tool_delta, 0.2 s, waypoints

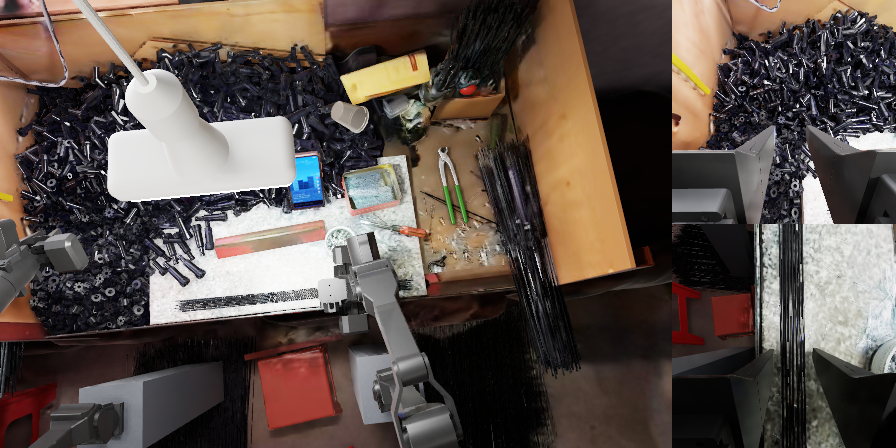R 6 986 89, -38 92 3, -10 -7 99, 35. L -507 734 162, -4 70 71, 99 -6 12, 29. Camera 1006, 0 97 24, 100 0 0

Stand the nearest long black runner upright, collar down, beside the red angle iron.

R503501492500500500501 L470522518499476481498
